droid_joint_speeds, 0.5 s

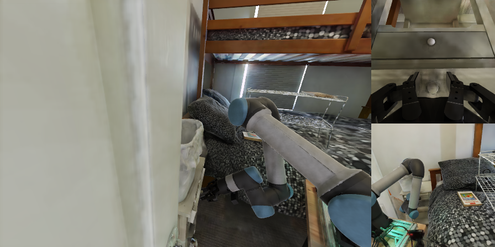R joints -207 -18 131 -240 -53 141, 528 47 -145, 70 32 -64, -41 91 1, 43. Camera 260 558 456, 59 -73 -34, -77 -63 4

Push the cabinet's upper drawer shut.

[0.03, 0.03, -0.06, -0.05, 0.01, 0.06, 0.49]
